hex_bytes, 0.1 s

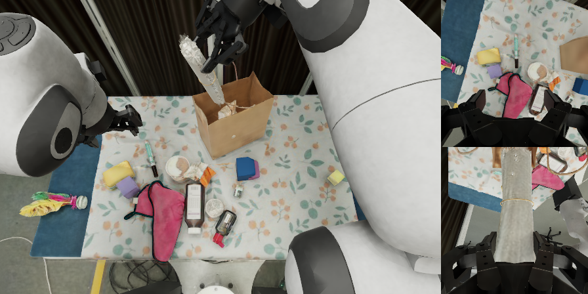R -47 423 380, -62 73 -30, 44 1 -90, 48. L -246 528 251, -4 99 10, 95 0 33, 80. Camera 887, -2 92 39, 100 2 0

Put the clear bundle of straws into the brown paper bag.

7FF8028078008008008DC8008008008008008000FB
